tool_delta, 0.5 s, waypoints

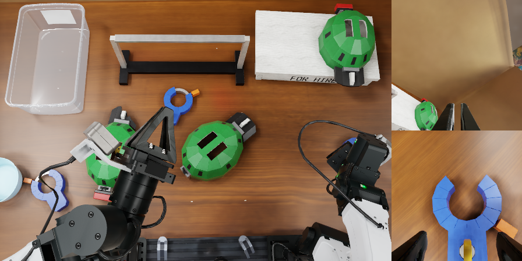R 409 829 195, 45 77 46, 66 6 -75, 59. L -45 464 173, 35 -16 92, 44 -84 -31, 8. Camera 894, 0 95 31, 100 0 0

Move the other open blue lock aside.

R467506523496482496501 L468408526525453526501
